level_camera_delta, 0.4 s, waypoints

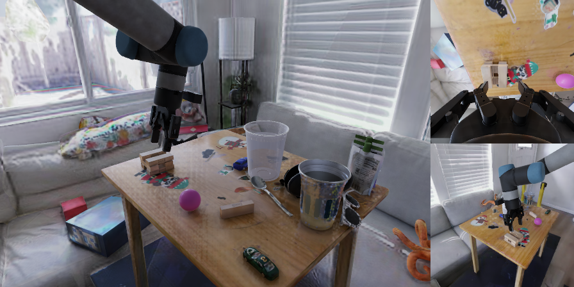R -159 303 723, -22 96 -16, 57 0 -82, 72. Camera 388, -1 39 92, 100 2 0

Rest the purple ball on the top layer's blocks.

R577500379510526482499
